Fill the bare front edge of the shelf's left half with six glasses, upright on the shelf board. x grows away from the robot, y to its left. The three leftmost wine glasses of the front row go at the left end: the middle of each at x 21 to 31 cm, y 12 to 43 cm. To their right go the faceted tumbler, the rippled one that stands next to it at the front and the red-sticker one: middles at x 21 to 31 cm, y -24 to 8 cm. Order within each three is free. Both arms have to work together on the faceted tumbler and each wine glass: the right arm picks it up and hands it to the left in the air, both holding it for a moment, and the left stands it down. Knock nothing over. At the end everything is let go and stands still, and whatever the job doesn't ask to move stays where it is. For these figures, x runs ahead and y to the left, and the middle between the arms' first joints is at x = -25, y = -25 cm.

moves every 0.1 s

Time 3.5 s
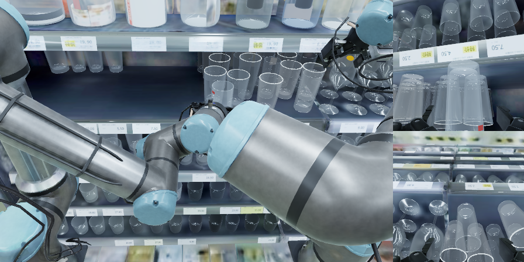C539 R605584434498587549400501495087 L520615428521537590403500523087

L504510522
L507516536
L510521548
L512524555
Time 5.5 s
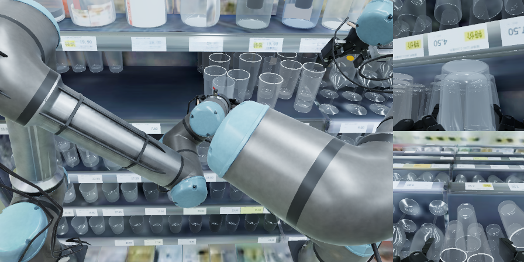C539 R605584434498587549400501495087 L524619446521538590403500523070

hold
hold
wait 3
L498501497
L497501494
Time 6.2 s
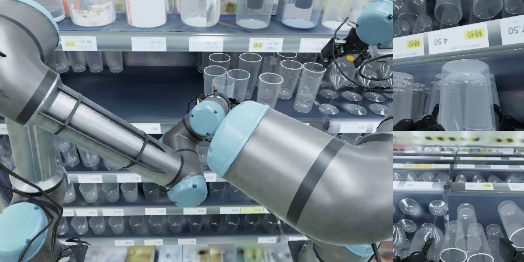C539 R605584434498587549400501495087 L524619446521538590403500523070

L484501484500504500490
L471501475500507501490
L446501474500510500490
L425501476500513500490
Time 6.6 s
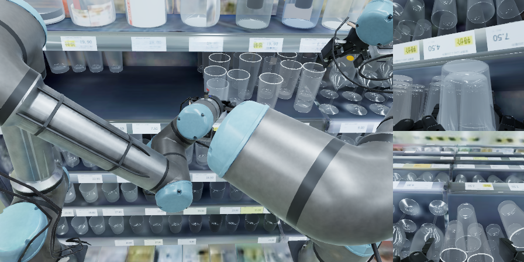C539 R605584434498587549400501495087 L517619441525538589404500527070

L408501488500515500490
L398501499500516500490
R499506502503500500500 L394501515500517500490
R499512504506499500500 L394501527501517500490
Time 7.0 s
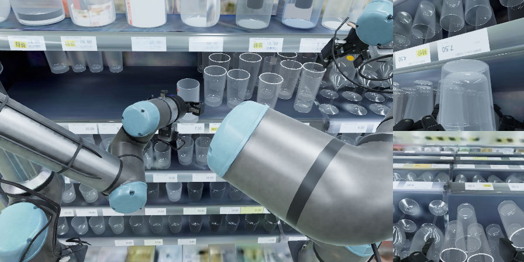C539 R604585434498587550400501495087 L494619441536538585408501539070

R497528509514499501500 L396500538501516500490
R496541514521498501500 L399499546501515500490
R495554518527498502500 L411500551501512500490
R494562521532497502500 L422500553501510500490
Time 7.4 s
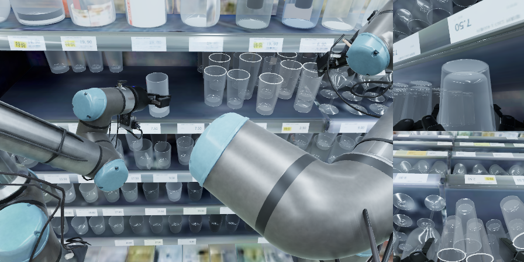C539 R604594437497578562400501494087 L470620452546539580413501550070

R494567522534497503500 L442504544501507500490
R493569522536496503500 L459507535501505500490
R494564520533497503500 L475510522501503500490
R494558517530497503500 L486511513
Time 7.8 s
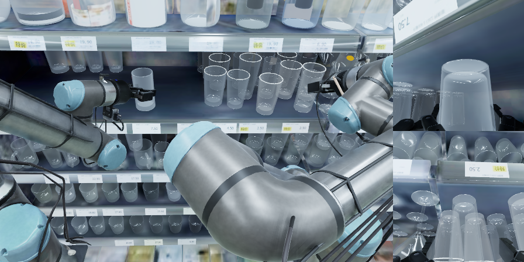C539 R602610443493557582400500491087 L458621461550538578416500554070

R494543512523498502500 L493509507
R495530508516498501500 L497507503
R496518504509499501500 L499505501
R498510502505499500500 L500503500
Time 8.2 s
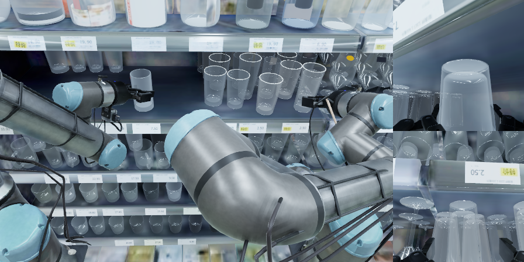C539 R601618445491544589401500490087 L457622462550538578416500554070

R499505501 L500502500
R500503500
hold
hold
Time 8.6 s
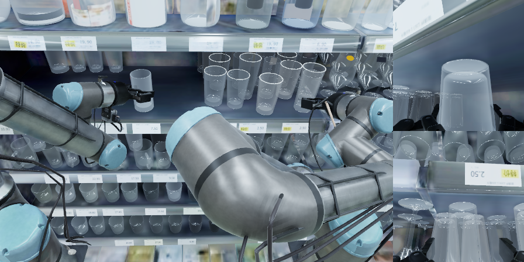C539 R601619446490542590401500489087 L457623462550538578416500554070

hold
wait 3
R499501504
R499503508 L500501500
R498511523 L500501500500500500518
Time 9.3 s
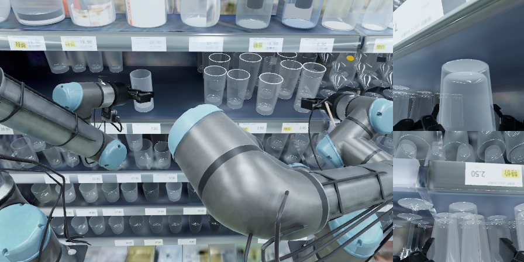C539 R601619446490542590401501489087 L457623462550538578416500554070

R496518537 L500501500500500500518
R495524549 L500501500500500500518
R493528557 L500501499500500500518
R494524550 L495499492500500500515
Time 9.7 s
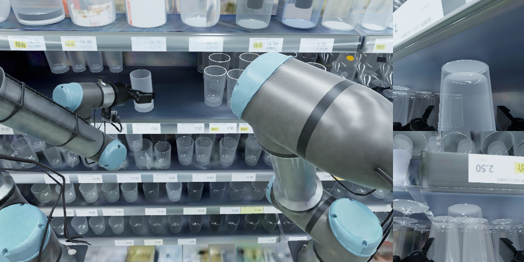C539 R601624456490543590401500489087 L457623462550538578416500554087

R494520540 L490497485
R496513526501501501460 L482494472
R498508515500501501460 L475491462
R499504508500500500460 L474491460
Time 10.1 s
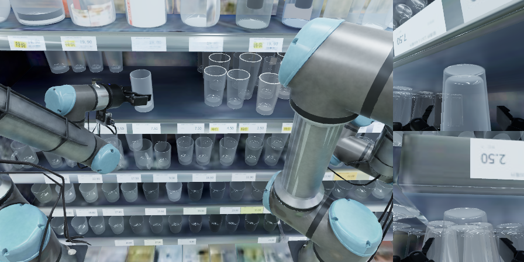C539 R599628464490542590401500489081 L454622456551538578416500554087

R500502504 L475491461
R500496502500500500460 L481494472
R500492501500500500460 L488496481
R500488501500500500460 L493498489
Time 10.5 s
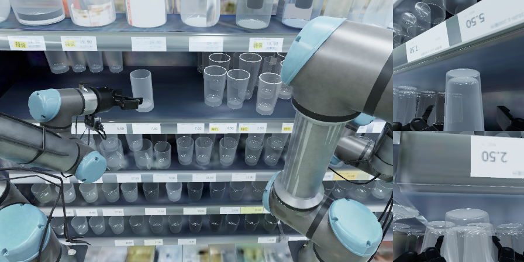C539 R599628464490543590401500489063 L449621449551538578416500554087

R500485500500500500460 L496498495
R500487500 L498499497
R500491500
R500494500
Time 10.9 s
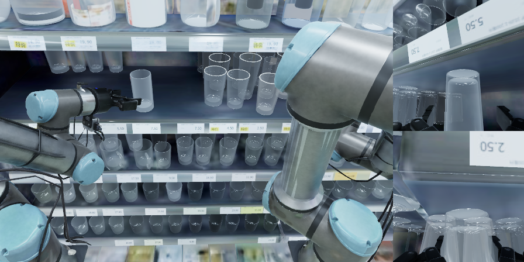C539 R599625464490543590401500489063 L448620448551538578416500554087

R500496500
R500498500
hold
hold
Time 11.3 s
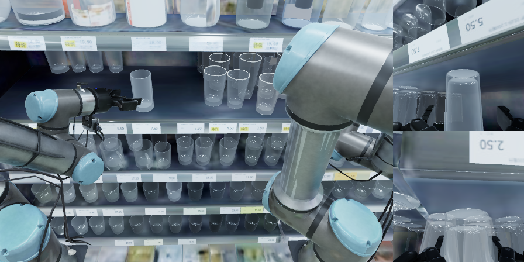C539 R599625464490543590401500489063 L448620448550538578416500554087

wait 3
R500500498
R500500495500498500490
R500500487500495500490
R499501479500492500490
R498501473500490500490
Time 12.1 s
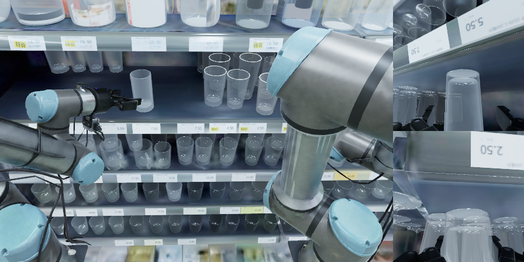C539 R599624462487543590401500486063 L448620448550538578416500554087

R497501469500488500490
R496500467501488500490
R495500467501487501490
R494500469501487501490
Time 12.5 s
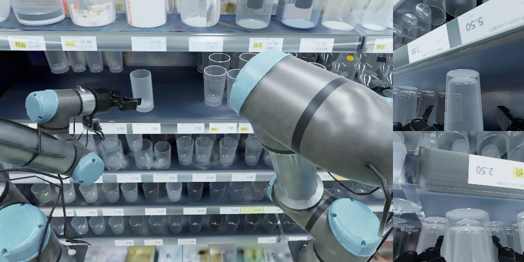C539 R599625454478543588403500476063 L448620448550538578416500554087

R494500470501488501490
R493500472501488501490
R493498473501488500490
R492498473501487500490
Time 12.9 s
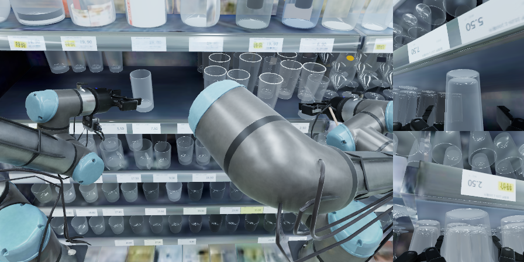C539 R597625447469543585406500466063 L448620448550538578416500554087

R491498474501486500490
R489498473501484500490
R487498473501483501490
R482498470501480501490
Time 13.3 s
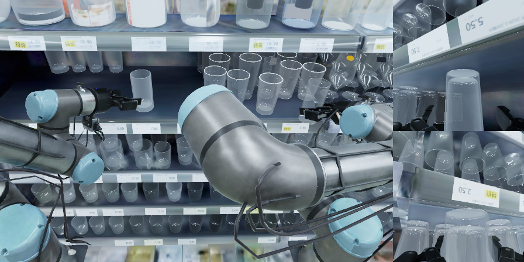C539 R595625441458543580411500454063 L448620448551537578416500554087

R478498467501477501490
R468498463501472501490 L503499497500502500500
R460497459501467501490 L505497493500504500500
R446497458501462501490 L514492481500512500500
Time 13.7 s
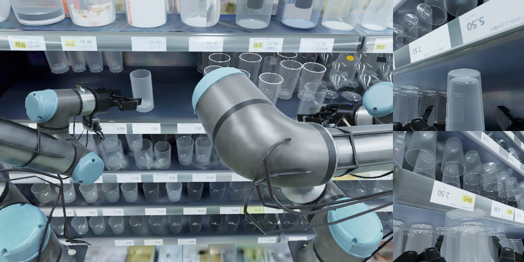C539 R588625432442543569424500435063 L449620447552537577417500556087

R435497459501459501490 L522488470500519500500
R423498462501458501490 L534484459501527499500
R414498464501458501490 L544480450502532498500
R406499468500460500490 L553477447503536497500
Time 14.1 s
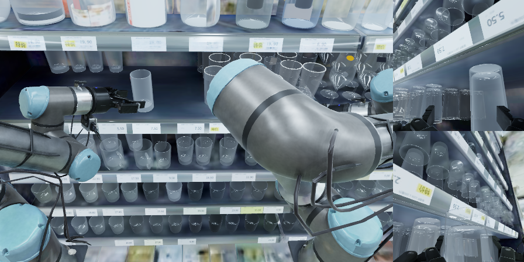C539 R571625423422542545450500413063 L456617438566537565430500571087

R401499470500462500490 L559476445503538496500
R396500474500465500490 L565476447503539496500
R393500477500468500490 L568476449503539495500
R390500480500472500490 L573477452503538495500
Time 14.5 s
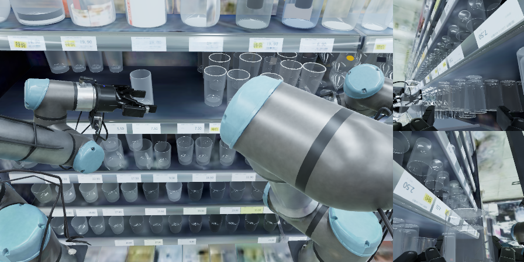C539 R546625417412543520478500402063 L471611426585533542456500590087

R388500482500474500490 L577478454502538494500
R394500485500479501490 L575480460502535495500
R400500487500482501490 L572482465501532495500
R421499490500487501490 L557487474501524496500
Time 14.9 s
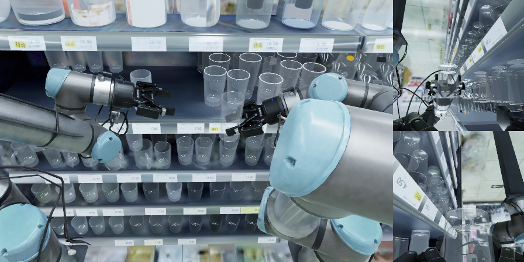C539 R521625414410543503497500400063 L489606416595528515484500599087

R441499493500491501490 L543491481500518497500
R462499495499494501490 L527495488500511498500
R478500497499497501490 L515497493500506499500
R489500498 L508498497500503499500
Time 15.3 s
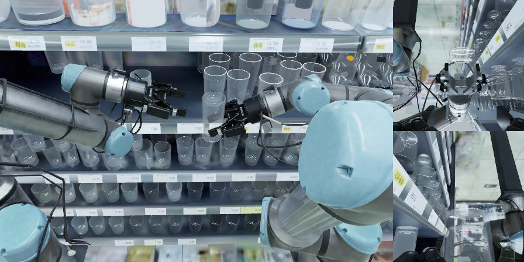C539 R510624412410543497503500400063 L497604412596526504495500600087

R495500499 L504499499
R497500500 L502500500
hold
hold
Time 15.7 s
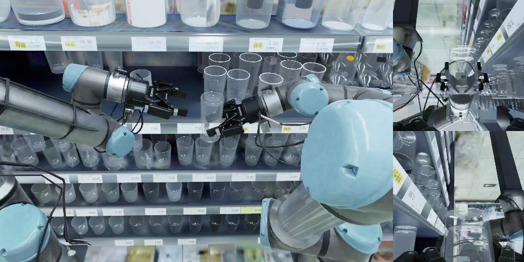C539 R509624412409542497504500400063 L498604412597526504496500600087

hold
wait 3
L504501500
L508502500
L525506501
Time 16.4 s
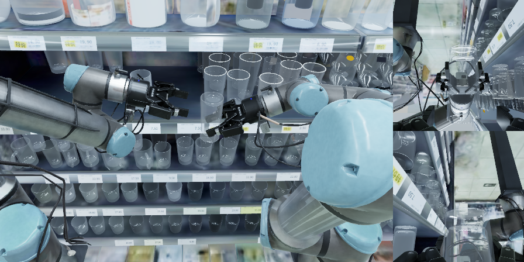C539 R509624412409542497503500400063 L499604412597526503496500600087

L540510502
L554513502
L562515502
L554513502
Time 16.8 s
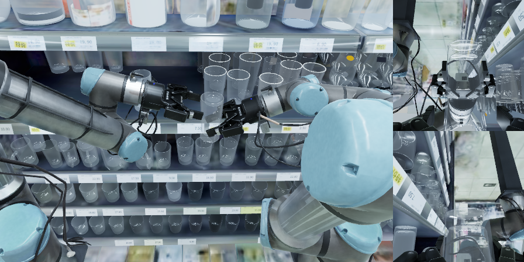C539 R509624412409542497503499400063 L510607413597526503496500600087

L543511501
L527507501500500500460
L515504501500500500460
L507502501500500500460
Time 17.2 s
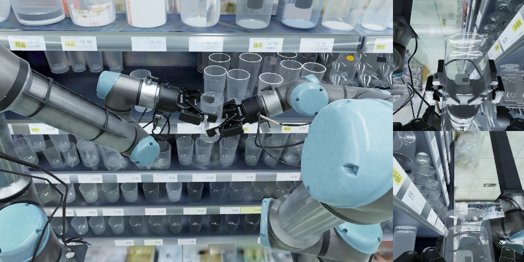C539 R509624412409542497503500400063 L518609413597526503497500600080

L503501501
L501501500500500500460
L501500500500500500460
L500500500500500500460
